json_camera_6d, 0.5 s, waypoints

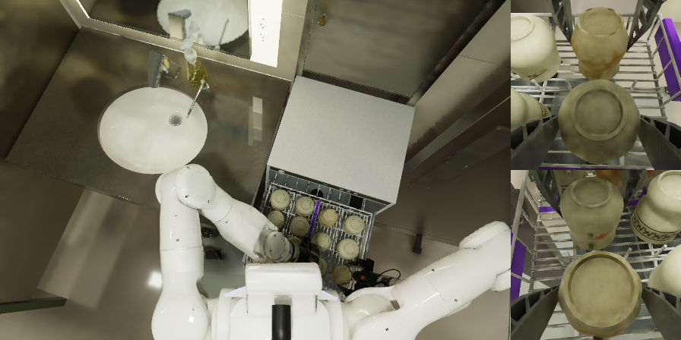R 301 360 1176, -56 2 83, 39 -88 28, 64. L 205 332 1190, 61 42 67, -29 91 -30, 66. Camera 1135, -1 -31 -95
{"right": {"position": [0.301, 0.360, 1.176], "rotation": [-0.735, -0.478, -0.480, 0.386, -0.878, 0.282], "gripper": 0.064}, "left": {"position": [0.205, 0.332, 1.190], "rotation": [0.734, 0.014, -0.679, -0.294, 0.908, -0.298], "gripper": 0.066}}

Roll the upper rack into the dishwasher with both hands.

{"right": {"position": [0.302, 0.360, 1.171], "rotation": [-0.735, -0.480, -0.480, 0.386, -0.877, 0.285], "gripper": 0.079}, "left": {"position": [0.203, 0.330, 1.186], "rotation": [0.734, 0.014, -0.679, -0.294, 0.908, -0.299], "gripper": 0.081}}
